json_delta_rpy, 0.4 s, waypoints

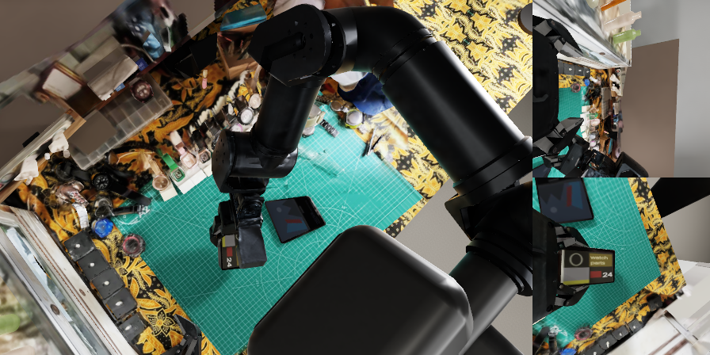R 267 14 71, -15 40 -90, 62 75 23, 68. L 248 224 276, 94 -17 -28, -17 -98 1, 107. Camera 176 6 1048, 14 -14 -98, -72 -70 0

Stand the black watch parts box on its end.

{"right": {"position": {"x": 33.4, "y": -17.2, "z": 5.3}, "rotation": {"roll": -6.3, "pitch": -6.4, "yaw": 24.6}, "grip": 0.26}}
